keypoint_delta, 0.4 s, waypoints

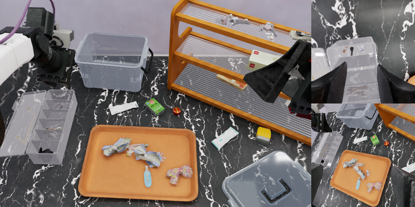R 204 373 376, -42 21 88, 82 49 28, 92. L -275 623 613, 7 86 50, 99 2 -16, 39. Camera 734, 0 76 65, 100 0 0

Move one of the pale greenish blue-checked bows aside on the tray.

R500500500500500499499500500 L556492454530512435551506499
